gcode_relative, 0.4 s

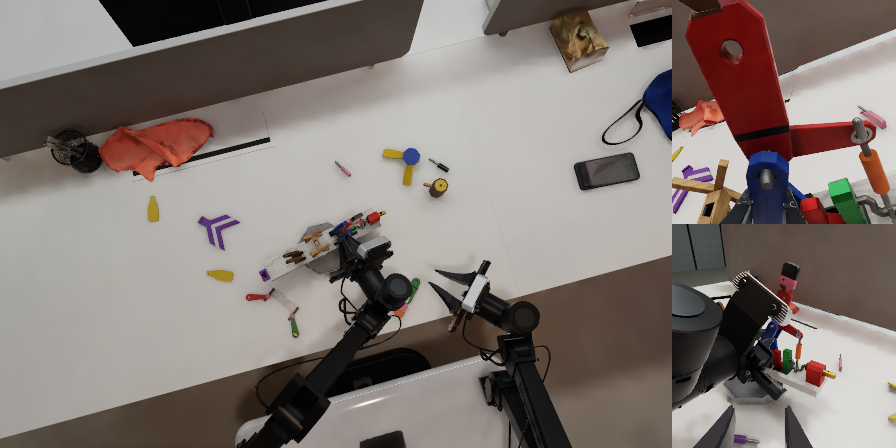R 286 -203 205, 70 71 -6, 71 -70 -1, 28. L 430 -35 138, 94 27 -20, 15 -88 -45, 17. Camera 277 27 1353, 16 -4 -99, -26 -97 0

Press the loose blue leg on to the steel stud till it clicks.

T1 G91 G1 X0.0 Y0.0 Z0.0 A0.0 B0.0 C0.0 S28.7
T2 G91 G1 X0.5 Y0.7 Z0.0 A-0.2 B0.0 C1.1 S0.0
